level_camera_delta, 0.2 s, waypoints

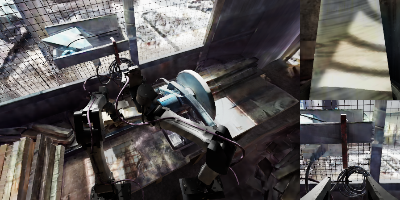R -105 429 499, -40 -19 90, 91 -1 41, 40. L -200 798 518, 42 89 16, 40 -2 -91, 70. Camera 875, -1 78 63, 100 2 0

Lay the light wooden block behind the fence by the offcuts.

R500500500500500500501 L500497504502500499460
